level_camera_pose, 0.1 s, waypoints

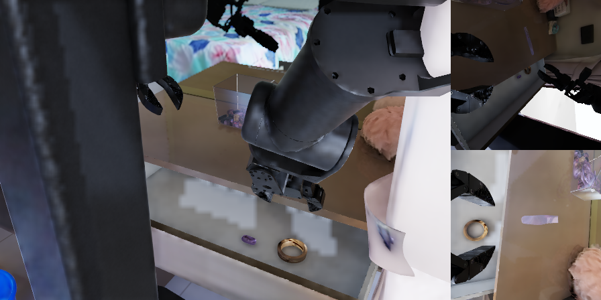R 125 461 660, 25 78 57, 92 -1 -39, 74. L -137 383 941, 52 52 -67, -79 0 -61, 45. Camera 604, 0 47 88, 100 0 0
R531615415525578557592499461074 L466596485552552433421500439045

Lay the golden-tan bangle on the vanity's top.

R531624411526577558591500459077
